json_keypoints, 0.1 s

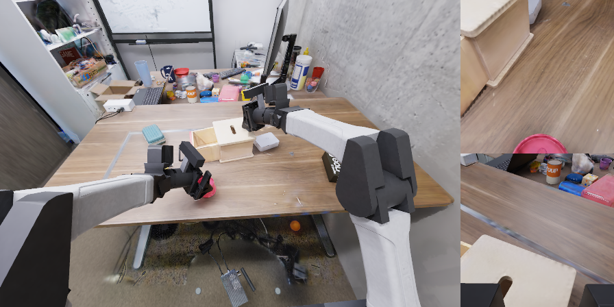R 618 -61 122, 75 48 -46, 54 -84 0, 20. L 406 109 40, 46 -70 -55, -84 -55 0, 58. Camera 71 42 542, 69 -5 -73, -8 -100 -1
{"right": {"points": [528.4, -119.5, 176.6, 607.0, -44.5, 121.9, 629.0, -78.3, 122.0]}, "left": {"points": [351.2, 193.0, 105.7, 373.9, 87.6, 40.2, 438.8, 130.3, 40.1]}}

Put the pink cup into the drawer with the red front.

{"right": {"points": [528.0, -120.9, 168.1, 606.5, -48.1, 110.3, 627.7, -82.0, 110.2]}, "left": {"points": [351.6, 193.4, 108.8, 376.7, 89.1, 44.0, 437.0, 128.8, 43.7]}}
